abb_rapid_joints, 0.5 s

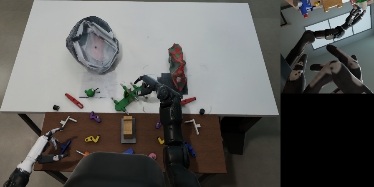R joints -60 2 -13 41 -56 15 47, 607 6 112, -1 97 -26, 100 1 -1, 45, tips -75 82 153, -81 144 162, -83 101 130, -110 121 131, -96 103 84. L joints 12 35 17 -36 -7 17 -24, 321 259 168, 24 -97 6, 93 25 29, 86, tips 65 75 157, 68 175 159, 74 111 130, 101 133 132, 88 112 84. Camera 28 -40 1102, 49 2 -87, 5 -100 1
T_ROB_R: MoveAbsJ [-59.7,2.3,-13.3,41.4,-55.6,14.5,46.8], vmax, fine, tool0;
T_ROB_R: g_MoveTo 45.1;
T_ROB_R: Set_thumb [-75.0,82.4,152.9];
T_ROB_R: Set_index [-81.1,143.9,161.9];
T_ROB_R: Set_middle [-82.8,101.5,129.6];
T_ROB_R: Set_ring [-110.3,120.8,130.8];
T_ROB_R: Set_little [-96.5,103.3,84.4];
T_ROB_L: MoveAbsJ [11.7,35.5,17.1,-35.5,-7.4,17.1,-23.7], vmax, fine, tool0;
T_ROB_L: g_MoveTo 86.0;
T_ROB_L: Set_thumb [65.3,74.6,156.7];
T_ROB_L: Set_index [68.2,174.6,158.8];
T_ROB_L: Set_middle [73.7,110.9,130.0];
T_ROB_L: Set_ring [101.2,132.7,132.2];
T_ROB_L: Set_little [88.4,111.7,83.6];

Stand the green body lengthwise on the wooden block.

T_ROB_R: MoveAbsJ [-60.7,4.4,-13.0,44.3,-56.0,14.6,44.1], vmax, fine, tool0;
T_ROB_R: g_MoveTo 42.0;
T_ROB_R: Set_thumb [-75.0,81.6,153.0];
T_ROB_R: Set_index [-81.1,144.0,161.9];
